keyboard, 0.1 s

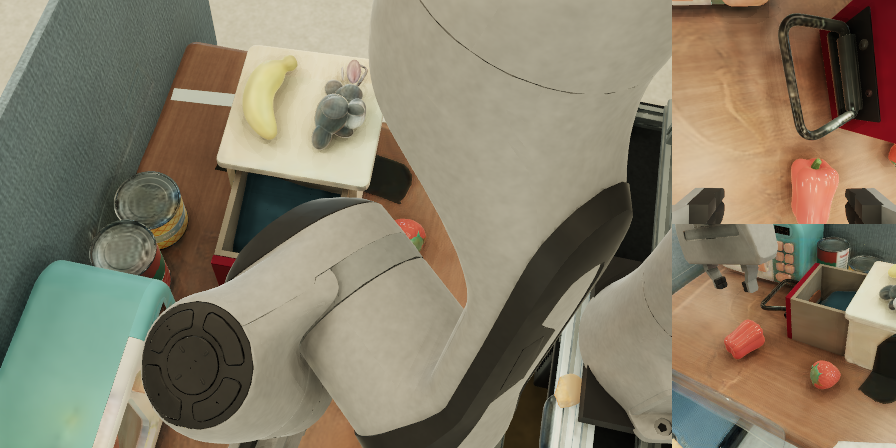R -20 708 202, 20 95 24, 36 -30 88, 66. Camera 796, 0 89 45, 100 0 0

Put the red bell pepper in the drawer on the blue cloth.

> d6 w8 k3 e1 l1 x1
